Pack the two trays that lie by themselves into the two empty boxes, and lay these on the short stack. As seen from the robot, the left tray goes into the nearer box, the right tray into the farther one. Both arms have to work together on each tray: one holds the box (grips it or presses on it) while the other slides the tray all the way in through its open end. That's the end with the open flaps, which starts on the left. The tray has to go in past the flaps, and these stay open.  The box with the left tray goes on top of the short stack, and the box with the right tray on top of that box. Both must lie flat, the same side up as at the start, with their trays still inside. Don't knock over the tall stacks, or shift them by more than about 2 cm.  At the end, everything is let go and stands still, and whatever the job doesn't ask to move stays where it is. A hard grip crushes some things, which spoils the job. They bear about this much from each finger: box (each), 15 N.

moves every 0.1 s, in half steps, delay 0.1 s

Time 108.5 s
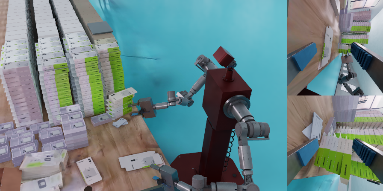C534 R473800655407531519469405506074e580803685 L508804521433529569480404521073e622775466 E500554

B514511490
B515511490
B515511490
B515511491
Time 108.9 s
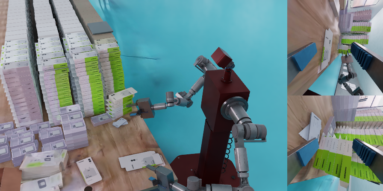C534 R469800654407531521469405507074e578803682 L501804519435529570481404521073e615775463 E500554

B514511491
B514511491
B514511491
B514511490
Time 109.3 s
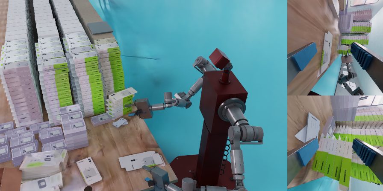C534 R467800653408531523470405507074e576803679 L496804518436529571481404522073e608775459 E500554

B514511490
B514511490
B515511490
B515511491
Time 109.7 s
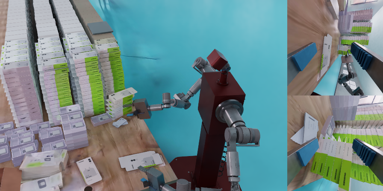C534 R464800653408531525470405508074e573803677 L490804517438529573482404522073e602775456 E500554

B515511491
B514511491
B514511491
B514510490
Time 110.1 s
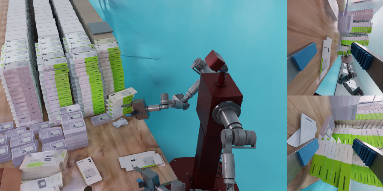C534 R461800653409531527470405509074e571803674 L485804516439529574482404522073e595775453 E500554

B514510490
B514511490
B514511490
B514511491
